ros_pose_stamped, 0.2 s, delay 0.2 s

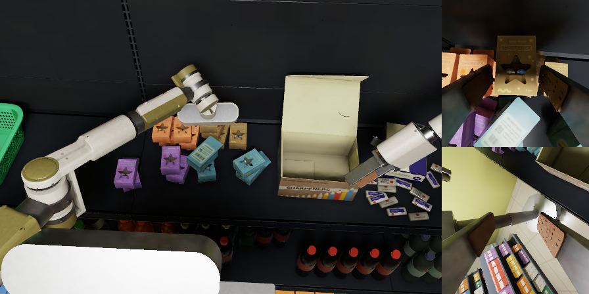R 432 -358 251, -28 70 -66, 36 -56 -75, 61. L 699 -7 92, 50 5 -87, 8 -100 -1, 65. Camera -61 -82 1083, 56 3 -83, 5 -100 0
right_pose: {position: {x: 0.4319, y: -0.3581, z: 0.2506}, orientation: {x: -0.881, y: -0.229, z: 0.050, w: 0.411}}
right_gripper: {position: 0.0610}
left_pose: {position: {x: 0.6988, y: -0.0068, z: 0.0918}, orientation: {x: -0.965, y: -0.038, z: -0.259, w: 0.013}}
left_gripper: {position: 0.0650}

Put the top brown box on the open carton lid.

right_pose: {position: {x: 0.4476, y: -0.3391, z: 0.2432}, orientation: {x: -0.863, y: -0.241, z: 0.058, w: 0.439}}
right_gripper: {position: 0.0572}
left_pose: {position: {x: 0.6984, y: -0.0078, z: 0.0904}, orientation: {x: -0.965, y: -0.038, z: -0.258, w: 0.013}}
left_gripper: {position: 0.0558}
